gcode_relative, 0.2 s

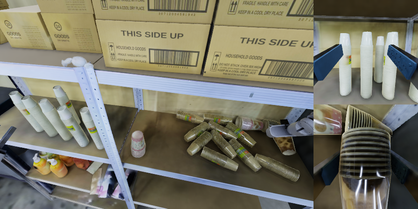R 570 -629 83, 53 -41 -74, -20 -91 36, 69. L 472 649 215, 93 -20 31, -21 -98 0, 76. Base. Head 0 39. Camera 59 -2 685, 78 1 -63, 1 -100 0

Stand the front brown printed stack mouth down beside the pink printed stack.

T1 G91 G1 X-5.7 Y36.5 Z27.4 A8.2 B-1.2 C-2.0 S63.6
T2 G91 G1 X0.0 Y0.0 Z0.0 A0.0 B0.0 C0.0 S75.9
